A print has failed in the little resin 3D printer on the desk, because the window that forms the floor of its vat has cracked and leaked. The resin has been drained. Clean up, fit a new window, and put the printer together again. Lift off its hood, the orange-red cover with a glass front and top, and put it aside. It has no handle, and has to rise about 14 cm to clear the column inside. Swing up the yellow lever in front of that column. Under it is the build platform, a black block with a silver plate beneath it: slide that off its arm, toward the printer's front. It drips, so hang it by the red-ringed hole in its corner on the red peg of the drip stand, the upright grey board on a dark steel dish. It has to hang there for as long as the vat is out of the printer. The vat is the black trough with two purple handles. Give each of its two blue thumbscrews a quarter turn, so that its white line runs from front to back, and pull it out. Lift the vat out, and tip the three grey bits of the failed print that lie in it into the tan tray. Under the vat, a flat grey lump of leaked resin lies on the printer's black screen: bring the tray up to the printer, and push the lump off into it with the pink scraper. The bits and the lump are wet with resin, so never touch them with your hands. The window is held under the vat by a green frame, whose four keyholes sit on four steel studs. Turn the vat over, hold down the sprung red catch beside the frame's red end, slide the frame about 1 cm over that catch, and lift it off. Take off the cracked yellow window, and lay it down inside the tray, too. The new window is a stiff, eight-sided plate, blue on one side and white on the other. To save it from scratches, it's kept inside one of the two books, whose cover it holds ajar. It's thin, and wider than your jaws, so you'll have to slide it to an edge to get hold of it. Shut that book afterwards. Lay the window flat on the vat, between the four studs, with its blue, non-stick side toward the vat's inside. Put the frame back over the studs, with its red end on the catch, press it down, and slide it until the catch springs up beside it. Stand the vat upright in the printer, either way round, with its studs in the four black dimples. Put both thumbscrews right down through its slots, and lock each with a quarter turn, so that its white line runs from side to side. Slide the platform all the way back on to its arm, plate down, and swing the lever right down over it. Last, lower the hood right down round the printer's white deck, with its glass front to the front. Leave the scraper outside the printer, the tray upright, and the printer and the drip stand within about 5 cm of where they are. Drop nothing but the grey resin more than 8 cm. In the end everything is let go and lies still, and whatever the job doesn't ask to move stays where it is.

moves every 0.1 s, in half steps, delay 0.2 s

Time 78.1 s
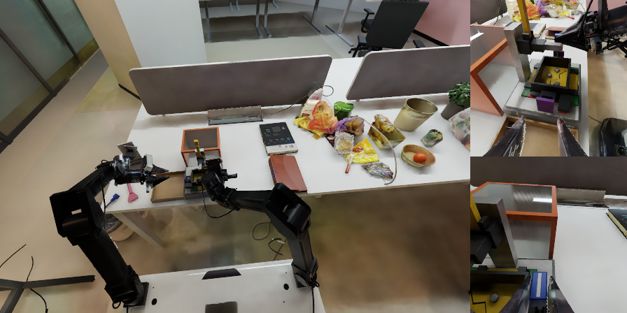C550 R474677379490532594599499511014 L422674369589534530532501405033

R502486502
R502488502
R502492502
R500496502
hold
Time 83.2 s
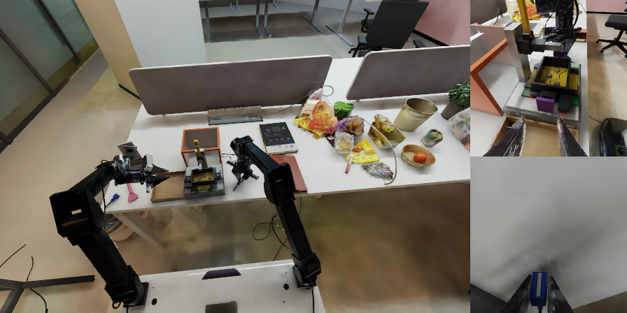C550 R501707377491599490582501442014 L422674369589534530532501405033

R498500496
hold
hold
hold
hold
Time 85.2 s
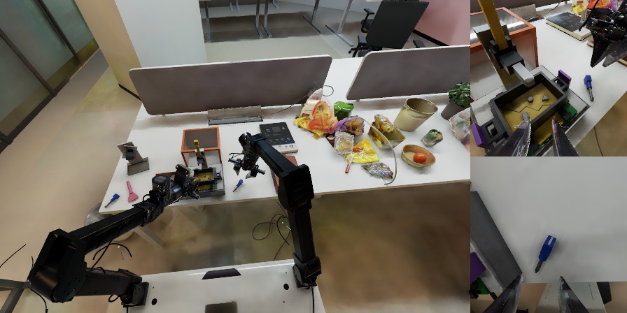C550 R503691375471596504593529479033 L458675361546543578586498450023

R499474510529464522500 L539504521500448500500
R497474510529466522500 L539508523500446500500
R497474508529464522500 L536516528500446502500
R498474506529464522500 L536518532500448502500
R498472506529464522500 L534524536500448502500
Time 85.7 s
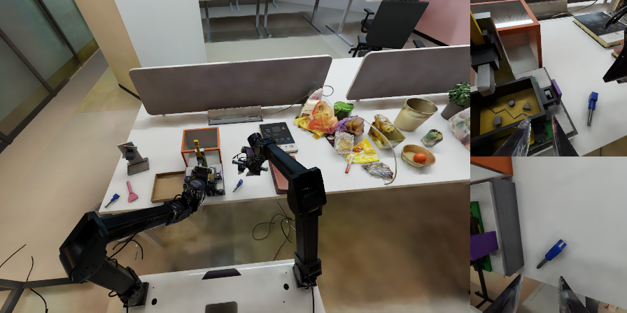C550 R503688375454588511589545509033 L472678365517546587598499482023

R498472506527466520500 L532524534500450500500
R496478506521476515500 L513514521502464500500
R496480504521476515500 L491502507504480502500
R498476504525470518500 L486490505504488502500
R500472504529466522500 L487488507506490500500
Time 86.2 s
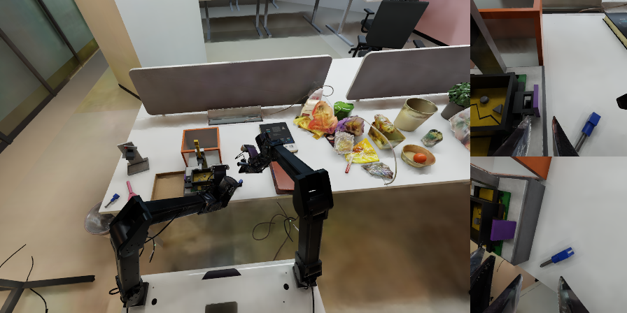C550 R503685375441580512578553534033 L480685370494549587600500507023

R500472502531466522500 L488490505506492502500
R498472502531466522500 L486492505506492502500
R498470502533466520500 L488492505506492502500
R498472502535468520500 L492494503504494500500
R500474502537468520500 L496496502
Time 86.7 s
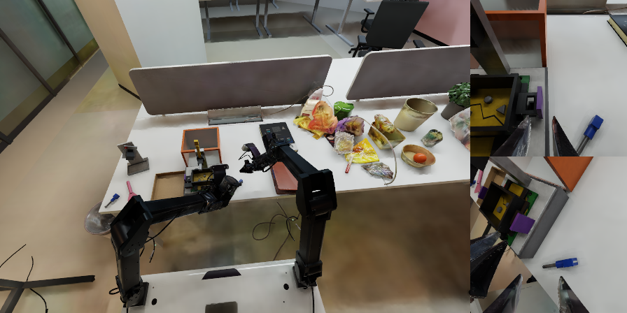C550 R504680375427568510559554561033 L480684371491547588600501510023

R500474502539470519500 L498496502
R500472502541472519500
R498472500541474519500
R498470500543476519500
R500470502545478519500
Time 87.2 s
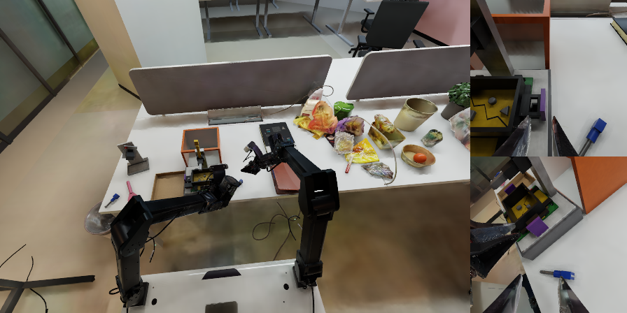C550 R504677375418556509537542583033 L479683371490547588599501511023

R500470502545478517500
R500472502545478517500
R502472500543478517500
R502472500543480519500
R502470498545480519500
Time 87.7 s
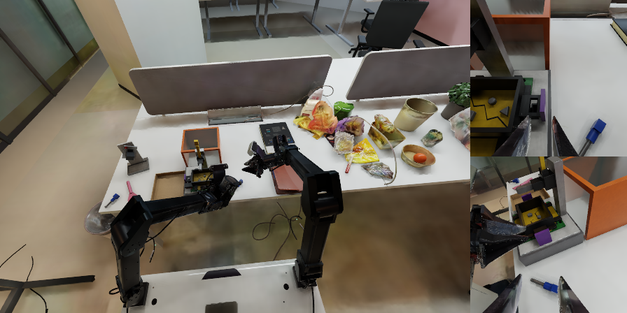C550 R505673376411544510520518596033 L479683371490547588599501511023

R500476500531486514500
R498482500518492507500
R498488500508496505500
R500488500506498504500
R498488500506498504500
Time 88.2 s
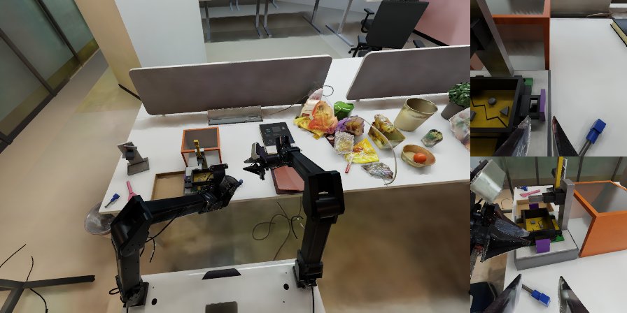C550 R505671376407536510512502599033 L479683371490547588599501511023

R498488500504498504500
R500492498
R500494498
hold
hold
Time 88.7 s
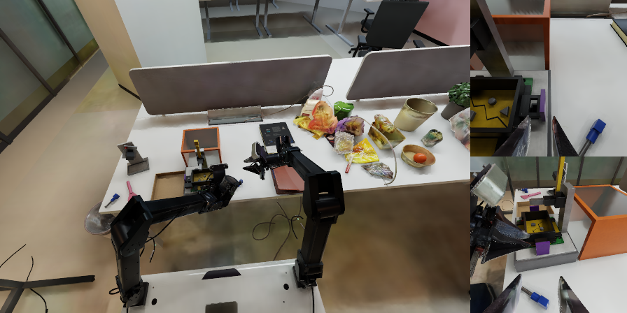C550 R505670376407534510511501599033 L479683371490547588599501511023

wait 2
L497510514
L494518526
L494522530
L501518520
L505514516
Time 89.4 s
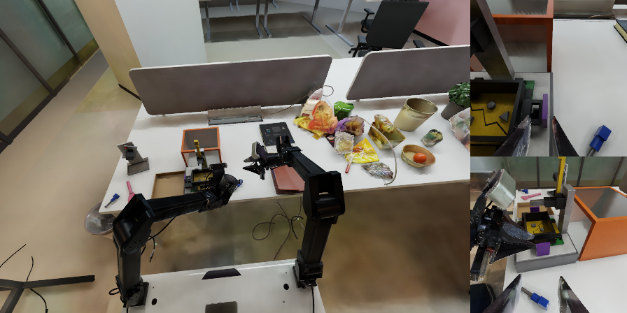C550 R505670376407534510511501599033 L477685375488546588599500513023

L507512514
L505514514
L505512514
L505512514
L505512512
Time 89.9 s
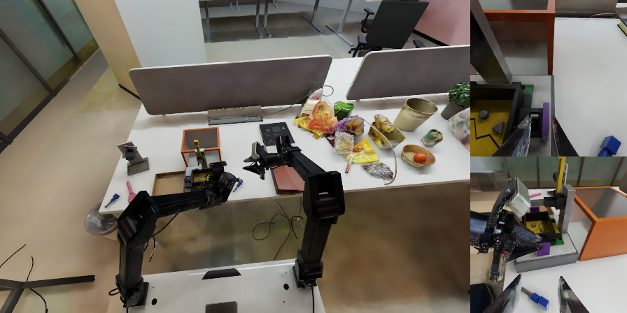C550 R505670376407534510511501599033 L477688378489546588599500513023

L505512510
L506508504
L506504502
L504504500
L506504500
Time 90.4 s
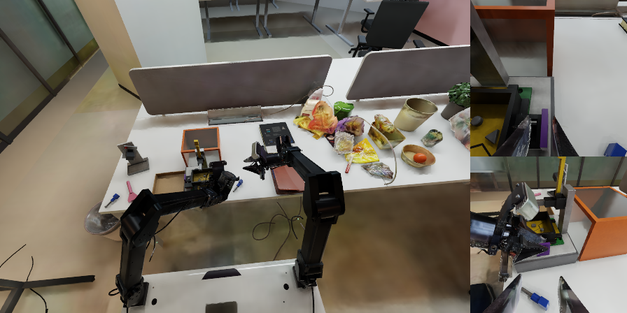C550 R505670376407534510511501599033 L477689380489546588599500512023

L506504500
L504504500
L504504500
hold
hold
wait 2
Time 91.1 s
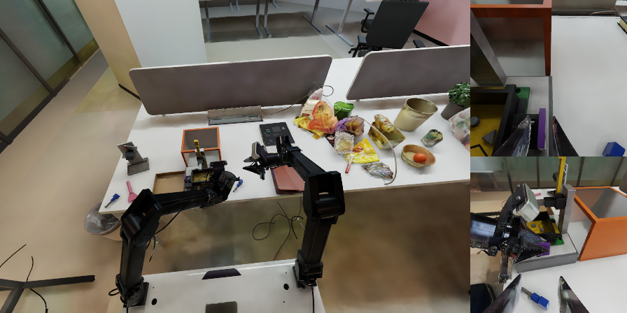C550 R505670376407534510511501599033 L478689380490547588599500511023

L500500500500500500477
L500500500500500500477
L500500500500500500491
L500500500500500500495
L498500500500500500495
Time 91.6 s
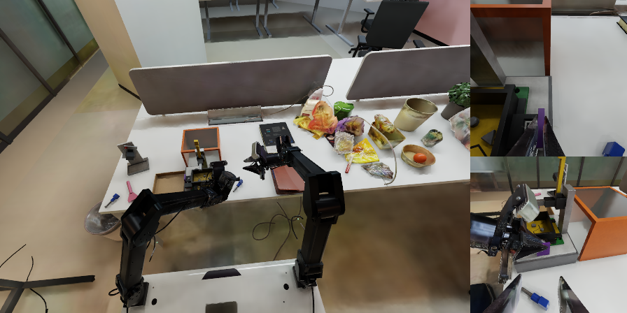C550 R505670376407534510511501599033 L478689380490547588599500511006

L500500500500500500495
L500492498
L502484498
L500470498
L500456498
L499452492
L499458484
L501472458
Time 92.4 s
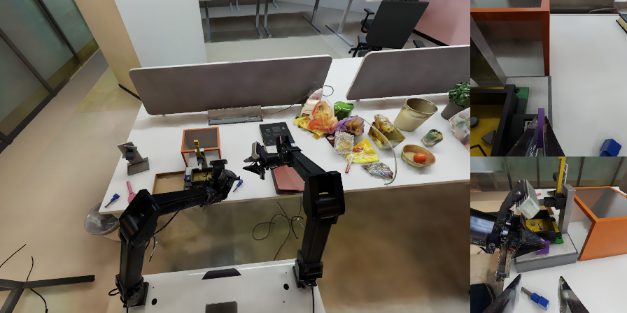C550 R505670376407534510511501599033 L478686380491548587600500510006

L500482434
L497484452504494502495
L495482460506494502495
L491482459506492502495
L493482455506494502495
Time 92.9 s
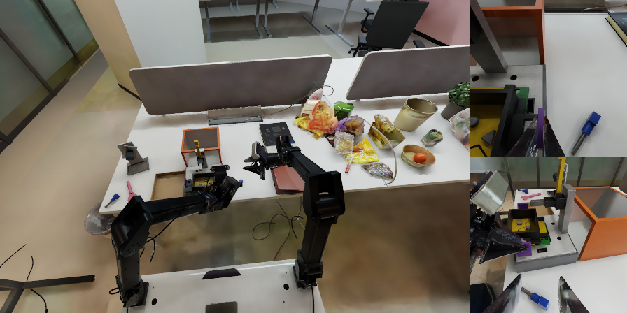C550 R505670376407534510511501599033 L481685369493549587600500508006

L494484472506494500495
L489484479506494502495
L489484479506494502495
L489482477506494502495
L491484479506494502495
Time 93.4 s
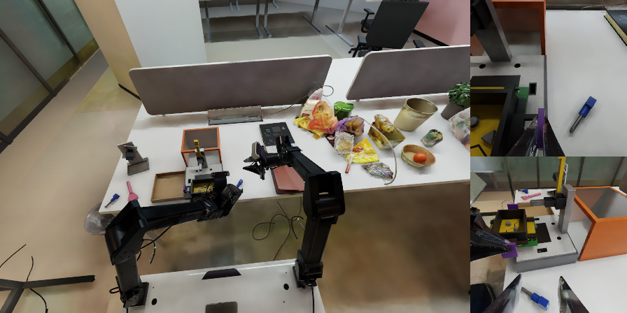C550 R505670376407534510511501599033 L481684361493549587600500508006

L489484483506492502495
L489484485506494502495
L489484485506494504495
L489484485506494504495
L489484489506494504495
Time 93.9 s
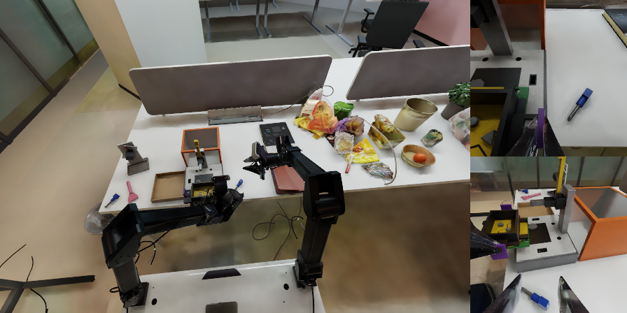C550 R505670376407534510511501599033 L482684357493549587600499508006

L486484497506494502495
L486484501506494502495
L486484501506494502495
L488484503506494502495
L488484503506494504495
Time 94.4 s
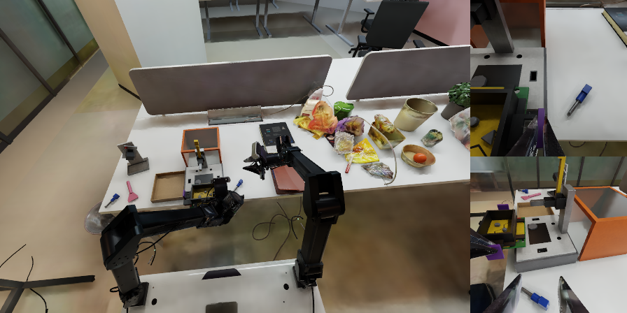C550 R505670376407534510511501599033 L482684355493549587600499508006

L490488501504494502495
L494490502
L500494502
hold
hold
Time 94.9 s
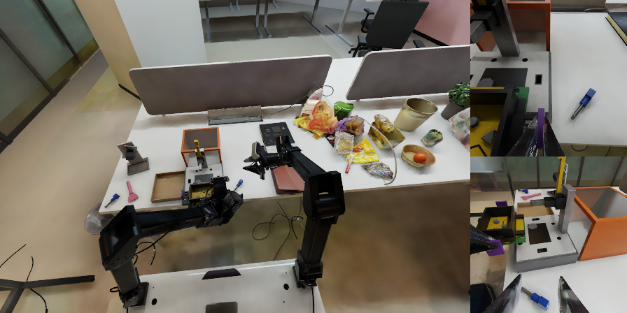C550 R505670376407534510511501599033 L481682355490547588599500511006

hold
hold
R500502500500500500488 L478484495503498486495
R500500500500500500488 L456466491508498470495
R500500500502500500494 L449452491511496457495
L454452491511498453495
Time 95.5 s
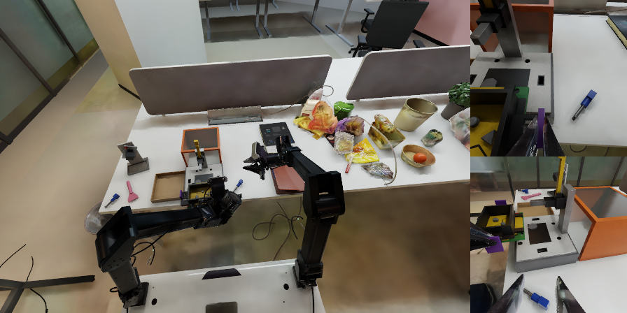C550 R505670376407534510511501599022 L476679354492546589599493513006

L459456487509500452495
L459458487509502452495
L459456489509500452495
L461454489509500452495
L463454490511502453495
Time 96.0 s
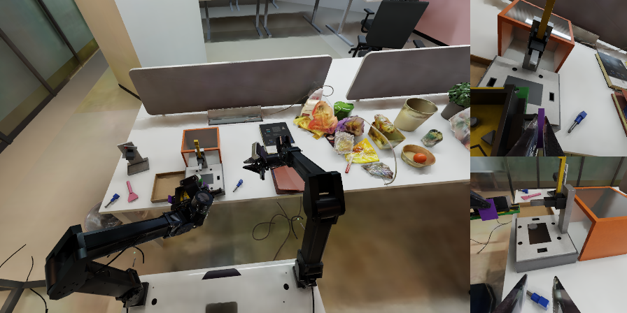C550 R505670376406534510511500599022 L462667351501538592590459516006

L463456490511504453495
L462458494511504453495
L462460497511504453495
L461466507511504451495
L463470514513504451495
